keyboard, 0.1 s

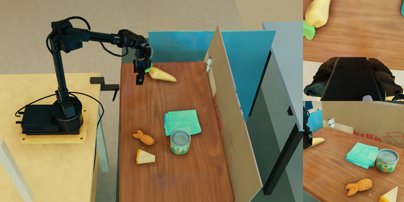R -49 919 895, -7 100 2, 14 3 -99, 51. Camera 1016, 0 76 65, 100 0 0

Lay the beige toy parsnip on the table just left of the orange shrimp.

> d4 w5 e2
